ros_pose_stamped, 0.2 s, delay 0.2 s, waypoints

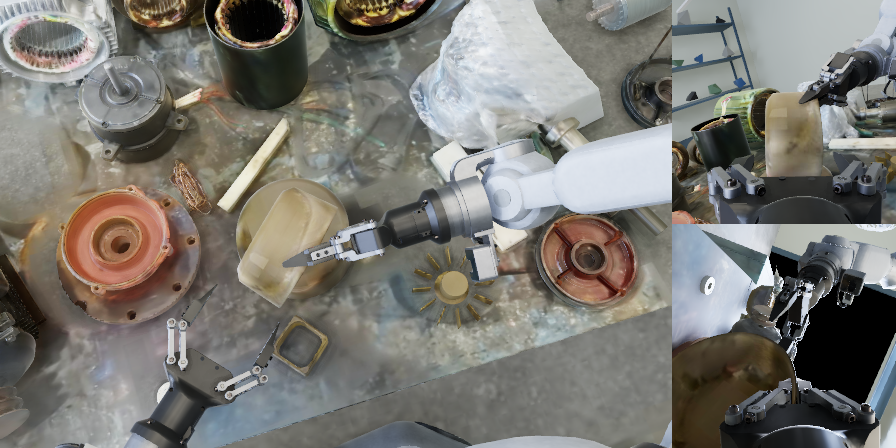R 372 10 237, 9 99 -5, -37 8 93, 6. L 354 78 196, 63 -76 -15, -77 -60 -21, 89. Camera 132 51 1000, 33 -14 -94, -38 -92 0
right_pose: {position: {x: 0.3724, y: 0.0096, z: 0.2374}, orientation: {x: -0.106, y: 0.718, z: 0.669, w: 0.159}}
right_gripper: {position: 0.0061}
left_pose: {position: {x: 0.3535, y: 0.0784, z: 0.1956}, orientation: {x: 0.646, y: -0.395, z: 0.617, w: 0.213}}
left_gripper: {position: 0.0888}

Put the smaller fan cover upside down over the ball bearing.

right_pose: {position: {x: 0.3726, y: 0.0091, z: 0.2367}, orientation: {x: -0.106, y: 0.718, z: 0.670, w: 0.158}}
right_gripper: {position: 0.0000}
left_pose: {position: {x: 0.3686, y: 0.0617, z: 0.1859}, orientation: {x: 0.646, y: -0.399, z: 0.615, w: 0.213}}
left_gripper: {position: 0.0898}
